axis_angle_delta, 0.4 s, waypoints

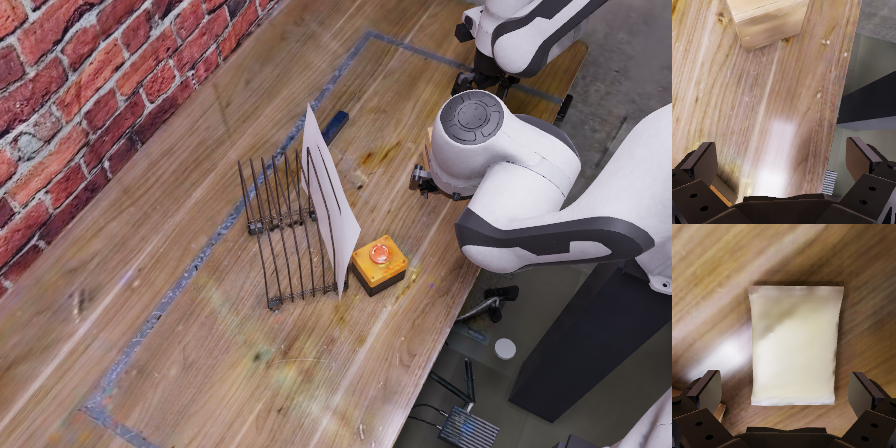R 435 -376 71, 0 2 -100, -62 -79 -1, 85. L 377 -48 180, 4 -35 -94, -97 -25 5, 85. Camera 273 550 996, 26 -47 -84, -88 -48 0

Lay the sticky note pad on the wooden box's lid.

right position: 0.1 -1.0 -2.6; rotation: -0.96 0.29 0.02 1.0; gripper: 8.5
left position: -1.9 7.1 3.0; rotation: 0.36 -0.26 -0.90 8.2
